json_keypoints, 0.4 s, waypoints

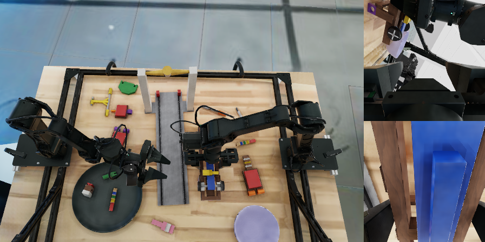R -61 -118 60, -26 -1 -97, 2 -100 0, 68. L -96 38 165, -23 -97 -5, 42 -15 90, 70. Camera -307 -1 1037, 40 -1 -92, 1 -100 2
{"right": {"points": [-30.3, -117.5, 176.1, -62.1, -74.4, 60.1, -60.0, -162.2, 60.1]}, "left": {"points": [-69.3, 154.7, 171.8, -77.6, 31.3, 205.9, -115.3, 44.6, 124.8]}}

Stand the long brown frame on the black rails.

{"right": {"points": [-30.3, -117.5, 176.1, -61.6, -94.8, 60.1, -60.5, -141.9, 60.1]}, "left": {"points": [23.1, 165.4, 201.3, -33.6, 53.8, 235.5, -33.0, 67.3, 137.5]}}
